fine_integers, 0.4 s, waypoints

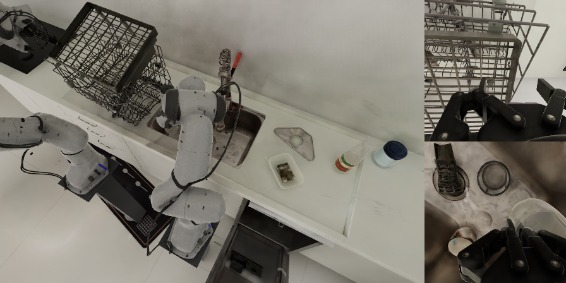R 466 96 176, 7 4 -100, -62 78 -2, 10. L 352 653 638, 49 2 -87, 0 100 2, 89. Camera -160 -481 1370, 45 24 -86, 47 -88 0
46592,9603,17638,-10117,28884,136,984,35187,65303,63809,60,26260,235,8877

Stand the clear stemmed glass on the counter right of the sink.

46331,9275,18926,-10233,28956,53,25,35190,65301,63814,61,26260,235,8880
